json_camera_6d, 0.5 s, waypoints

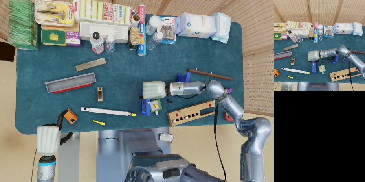R 56 35 822, -15 53 83, -98 1 -19, 19, tips -16 98 112, -35 116 139, -40 78 98, -55 78 85, -68 79 71. L -286 133 669, 35 -40 84, 2 -90 -44, 105, tips -2 68 143, 10 159 146, 17 79 86, 33 80 75, 51 81 70. Camera 948, 20 -4 -98
{"right": {"position": [0.056, 0.035, 0.822], "rotation": [0.108, 0.846, -0.522, -0.982, 0.010, -0.187], "gripper": 0.019, "thumb": [-0.016, 0.098, 0.112], "index": [-0.035, 0.116, 0.139], "middle": [-0.040, 0.078, 0.098], "ring": [-0.055, 0.078, 0.085], "little": [-0.068, 0.079, 0.071]}, "left": {"position": [-0.286, 0.133, 0.669], "rotation": [-0.935, -0.174, 0.308, 0.023, -0.899, -0.438], "gripper": 0.105, "thumb": [-0.002, 0.068, 0.143], "index": [0.010, 0.159, 0.146], "middle": [0.017, 0.079, 0.086], "ring": [0.033, 0.080, 0.075], "little": [0.051, 0.081, 0.070]}}

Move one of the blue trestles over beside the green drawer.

{"right": {"position": [0.053, 0.035, 0.833], "rotation": [0.106, 0.844, -0.526, -0.980, 0.000, -0.198], "gripper": 0.000, "thumb": [-0.016, 0.098, 0.112], "index": [-0.035, 0.115, 0.139], "middle": [-0.040, 0.078, 0.098], "ring": [-0.055, 0.078, 0.085], "little": [-0.068, 0.079, 0.071]}, "left": {"position": [-0.286, 0.133, 0.669], "rotation": [-0.935, -0.174, 0.308, 0.023, -0.899, -0.438], "gripper": 0.105, "thumb": [-0.002, 0.068, 0.143], "index": [0.010, 0.159, 0.146], "middle": [0.017, 0.079, 0.086], "ring": [0.033, 0.080, 0.075], "little": [0.051, 0.081, 0.070]}}
